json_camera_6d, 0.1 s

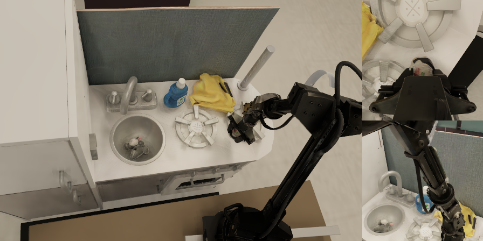R 157 38 807, -20 41 89, 56 79 -23, 29. Camera 765, 21 -40 -89
{"arm": {"position": [0.157, 0.038, 0.807], "rotation": [0.802, -0.453, 0.389, 0.562, 0.794, -0.233], "gripper": 0.029}}

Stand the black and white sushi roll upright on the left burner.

{"arm": {"position": [0.137, 0.029, 0.803], "rotation": [0.805, -0.438, 0.400, 0.554, 0.796, -0.245], "gripper": 0.000}}
